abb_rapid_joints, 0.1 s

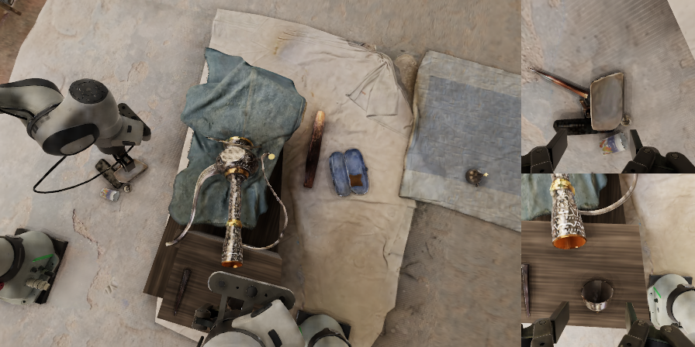R joints 6 -67 31 -138 30 76 25, 116 -215 437, 1 0 -100, 3 -100 0, 63. L joints -3 8 -27 -137 4 125 -5, 355 265 113, -27 15 -95, -49 -87 0, 70. Camera 277 -207 1045, 16 5 -99, 27 -96 0
T_ROB_R: MoveAbsJ [5.8,-66.6,31.3,-137.5,29.7,76.5,25.2], vmax, fine, tool0;
T_ROB_R: g_MoveTo 62.8;
T_ROB_L: MoveAbsJ [-3.3,8.1,-27.4,-136.6,4.1,125.1,-4.8], vmax, fine, tool0;
T_ROB_L: g_MoveTo 70.4;

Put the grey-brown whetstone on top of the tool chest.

T_ROB_R: MoveAbsJ [5.9,-67.5,32.4,-136.6,31.2,74.6,28.2], vmax, fine, tool0;
T_ROB_R: g_MoveTo 63.4;
T_ROB_L: MoveAbsJ [-4.1,10.1,-28.0,-134.2,6.5,124.2,-3.1], vmax, fine, tool0;
T_ROB_L: g_MoveTo 69.6;
